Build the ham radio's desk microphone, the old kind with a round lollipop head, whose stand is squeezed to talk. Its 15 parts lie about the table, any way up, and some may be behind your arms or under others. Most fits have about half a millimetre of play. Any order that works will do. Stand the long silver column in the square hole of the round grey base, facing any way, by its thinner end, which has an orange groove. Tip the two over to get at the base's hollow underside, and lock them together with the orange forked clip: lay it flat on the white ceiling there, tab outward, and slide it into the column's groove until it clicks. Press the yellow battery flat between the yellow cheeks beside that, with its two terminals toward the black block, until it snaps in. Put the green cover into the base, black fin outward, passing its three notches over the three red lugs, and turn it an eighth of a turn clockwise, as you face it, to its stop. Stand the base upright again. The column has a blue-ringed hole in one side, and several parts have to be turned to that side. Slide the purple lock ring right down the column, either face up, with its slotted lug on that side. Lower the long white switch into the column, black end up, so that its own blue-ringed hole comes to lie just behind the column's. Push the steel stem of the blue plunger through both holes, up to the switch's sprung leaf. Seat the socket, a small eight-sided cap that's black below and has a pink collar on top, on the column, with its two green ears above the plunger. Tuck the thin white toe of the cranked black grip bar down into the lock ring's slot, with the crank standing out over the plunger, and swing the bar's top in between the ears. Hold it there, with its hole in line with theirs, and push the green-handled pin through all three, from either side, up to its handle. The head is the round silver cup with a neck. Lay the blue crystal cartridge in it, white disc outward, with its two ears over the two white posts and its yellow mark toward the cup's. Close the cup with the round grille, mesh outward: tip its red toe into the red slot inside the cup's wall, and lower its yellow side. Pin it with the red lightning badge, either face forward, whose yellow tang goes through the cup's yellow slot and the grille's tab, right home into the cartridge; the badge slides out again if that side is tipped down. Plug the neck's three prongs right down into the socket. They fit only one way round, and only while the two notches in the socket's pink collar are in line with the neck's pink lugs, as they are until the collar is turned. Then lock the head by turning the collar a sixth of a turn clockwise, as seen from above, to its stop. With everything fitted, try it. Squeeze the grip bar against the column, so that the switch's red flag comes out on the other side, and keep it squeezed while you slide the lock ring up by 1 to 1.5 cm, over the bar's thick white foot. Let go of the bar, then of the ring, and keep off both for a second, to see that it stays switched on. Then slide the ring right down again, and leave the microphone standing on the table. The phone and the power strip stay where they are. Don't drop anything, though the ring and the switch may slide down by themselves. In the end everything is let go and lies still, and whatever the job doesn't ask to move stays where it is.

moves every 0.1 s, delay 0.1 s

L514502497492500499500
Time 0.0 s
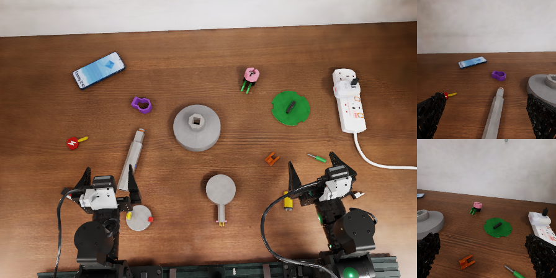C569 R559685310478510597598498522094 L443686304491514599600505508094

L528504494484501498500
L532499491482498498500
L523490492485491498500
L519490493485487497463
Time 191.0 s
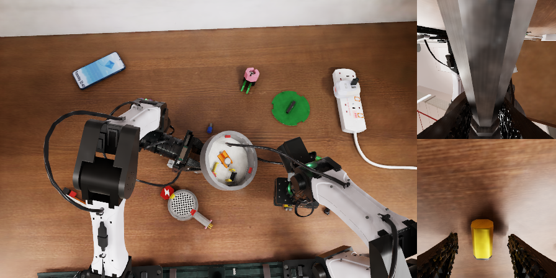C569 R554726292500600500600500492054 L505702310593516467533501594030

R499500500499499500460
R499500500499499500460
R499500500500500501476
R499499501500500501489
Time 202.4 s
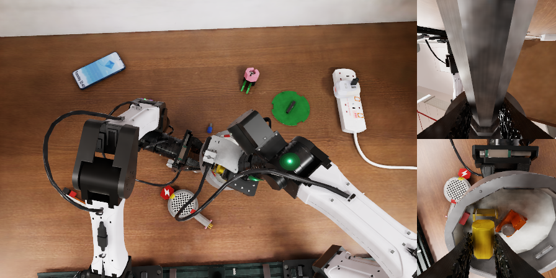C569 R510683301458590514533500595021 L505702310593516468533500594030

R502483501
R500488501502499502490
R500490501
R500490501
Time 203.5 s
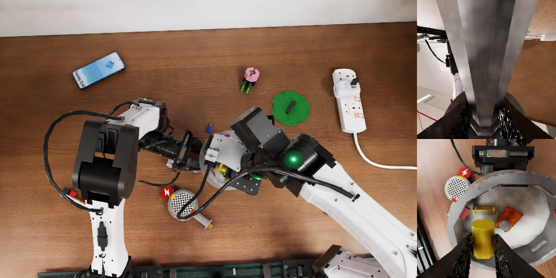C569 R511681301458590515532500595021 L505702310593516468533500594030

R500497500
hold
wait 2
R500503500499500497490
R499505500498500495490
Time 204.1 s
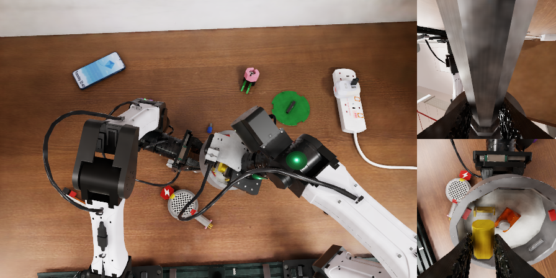C569 R511679301457589515532499595021 L505702310593516468533500594030

R498508502498500494490
R498513504498500492490
R499514503498500492490
R499511502500500494490
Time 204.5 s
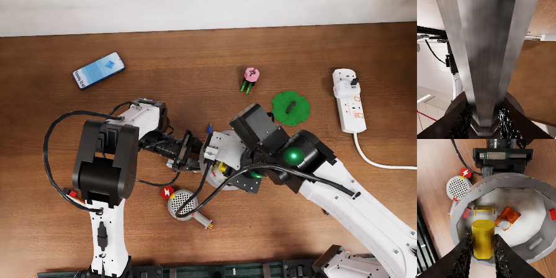C569 R511680301460591513532501595021 L505702310593516468533500594030

R499508502500500496490
R500507502500500496490
R499507502500500496490
R499507502500500496490
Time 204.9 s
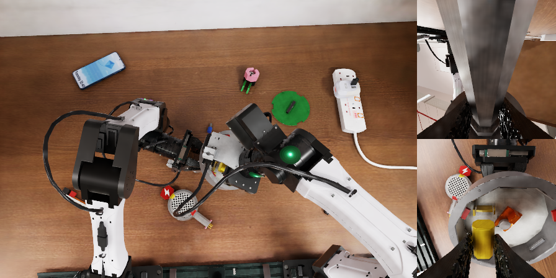C569 R511680301462591513532500595021 L505702310593516468533500594030

R500507501500500497490
R500504501
R501502500
R500502500
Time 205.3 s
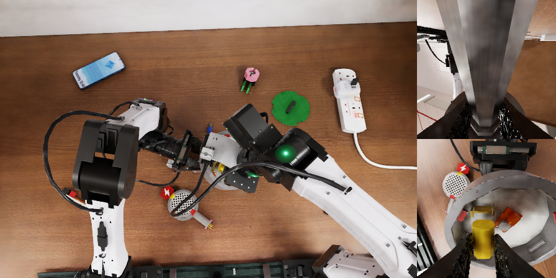C569 R511681301464592513532499595021 L505702310593516468533500594030

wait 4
R499502499
R498503499
R498504499
R498505500
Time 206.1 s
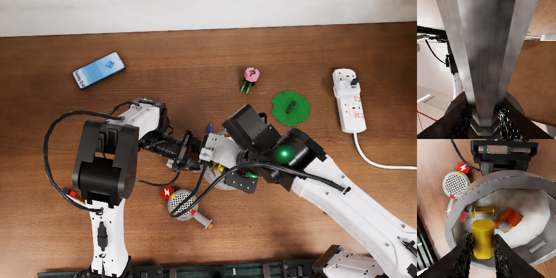C569 R511682301464592513531499595021 L505702310593516468533500594030

R499506500
R499508500
R499508499
R499509499
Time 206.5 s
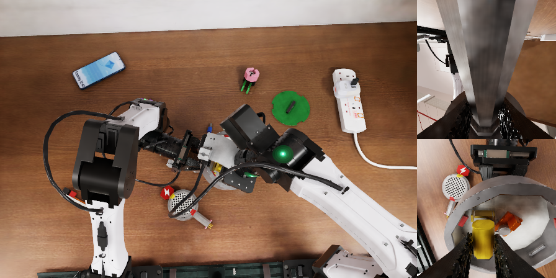C569 R510682302463592514531498595021 L505702310593516468533500594030

R499508499499501501490
R499508500500501503490
R500509498500500505490
R500509498501500506490
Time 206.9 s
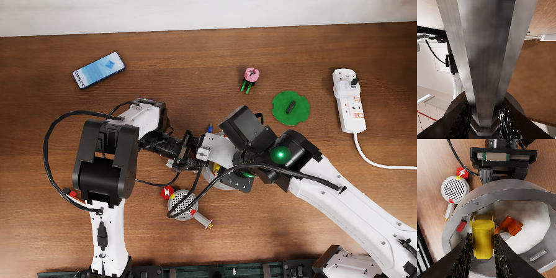C569 R509683302462591515531497595021 L505702310593516468533500594030

R499511497499500505490
R498514497497500503490
R499515497497500501490
R499515497496500501490
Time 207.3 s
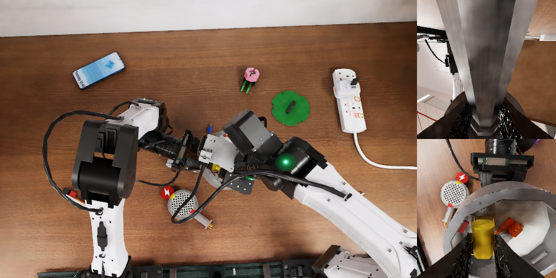C569 R508683302457589518531496595021 L505702310593516468532500595030

R500515497496500500490
R500515497496500500490
R500515497496500500490
R501515497496500500490
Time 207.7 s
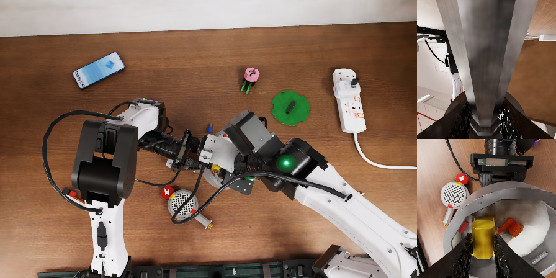C569 R508683302457588518531496595021 L505702311593516468532500595030

R501515497496500499490
R501515497496500499490
R501515498496500499490
R501515498496500499490
R501515498496500499490
R501515498496500499490
R501515498496500499490
R501515498496500499490
R501504500497500501490
R501493503499500502490
R502491501
R503490500
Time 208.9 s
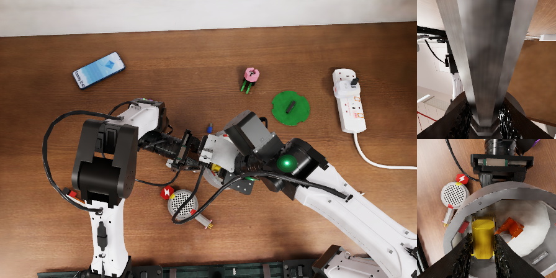C569 R508682302457588518532496595021 L505702310593516468533500594030

R504489500499500502490 L498499501
R505487499 L496499503
R505485500499499502490 L496499503
R504484500 L496499503
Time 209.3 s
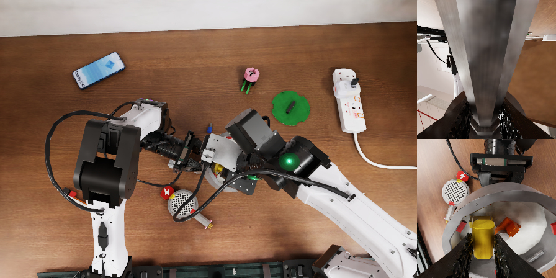C569 R510682302458589517532498595021 L506702309593516466534500594030

R503488499 L497499502
R501494498499498502490 L498499501
R502497498 L498499502
R501496498 L498499502
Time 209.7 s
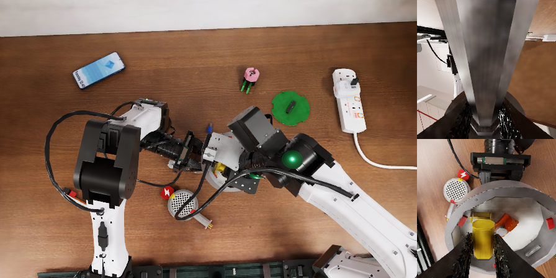C569 R510680301459590516532498595021 L506702309593517466534501594030

R501496499 L499500501
R501496499
R501496499
R501496499
R501496499
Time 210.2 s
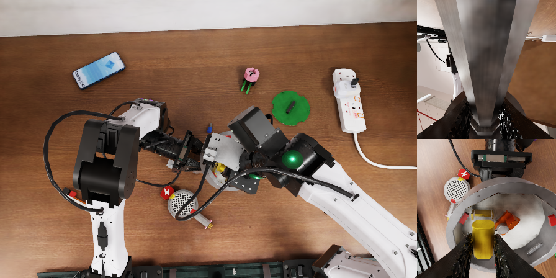C569 R511680301458590515532498595021 L505702310593516467533501594030

R500496499
R500496499
R500496499
R500496500
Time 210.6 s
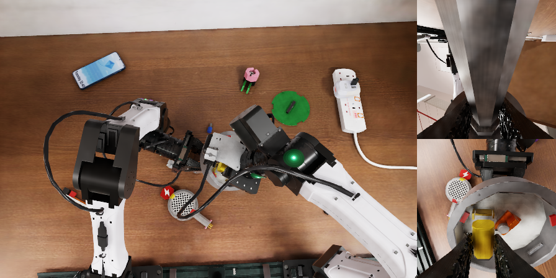C569 R511680301457589514531500595021 L505702310593516467533501594030

R500496500
R500497501
R500497501
R500498501
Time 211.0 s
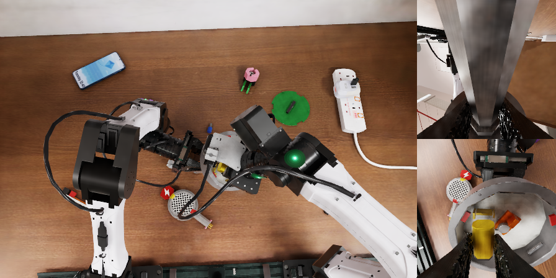C569 R511680301457589514531500595021 L505702310593516467533501594030

hold
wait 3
R500503500500501498490
R501506499499501496490
R501508499498501494490
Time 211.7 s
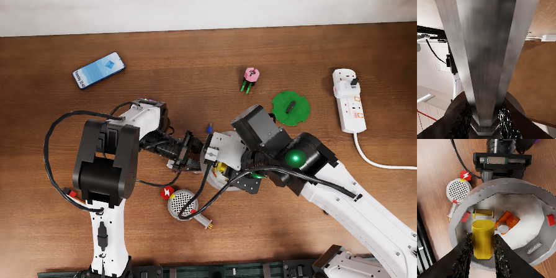C569 R511679301457589514531500595021 L505702310593516467533501594030

R502511500498502492490
R500511502499502493490
R500512501499502494490
R500510501499502496490
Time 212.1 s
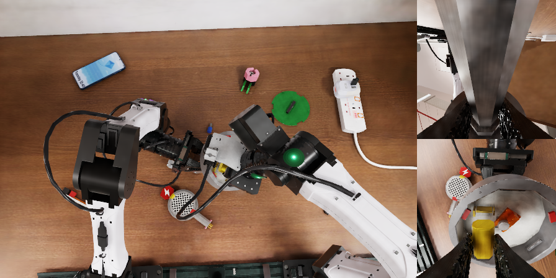C569 R511680301460591514531499595021 L505702310593516467533501594030

R500509501499502496490
R499509501498501496490
R499509501498501497490
R499508501499501497490
